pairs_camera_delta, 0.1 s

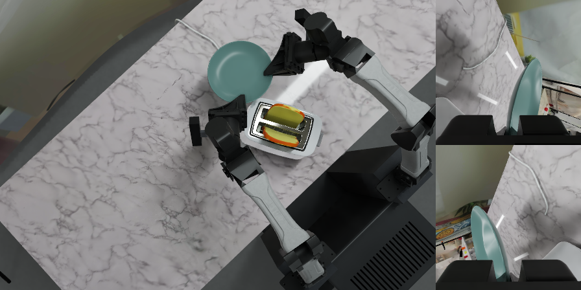R 138 -198 1090, -79 1 61, 60 13 79, 4. L 68 -127 1090, -3 -79 61, -5 -61 -79, 4. Camera 1320, -1 -6 -100

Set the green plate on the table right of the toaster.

R: position x=+1 y=-1 z=-2 rotation rx=+0.0 ry=-0.3 rz=+0.1 grip=-4 | L: grip=-4
